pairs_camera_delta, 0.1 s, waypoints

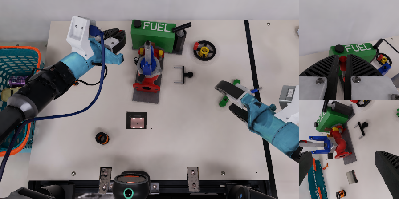R 199 -3 530, -43 -49 76, 57 50 65, 93. L -88 -188 601, 55 -63 54, 83 40 -39, 11. Camera 709, -1 -28 -96

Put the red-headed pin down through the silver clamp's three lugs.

R: position x=-1 y=+0 z=+0 rotation rx=+0.3 ry=-0.2 rz=-0.2 grip=+1 | L: position x=+23 y=+13 z=-8 rotation rx=+9.0 ry=-0.5 rz=+15.0 grip=-11
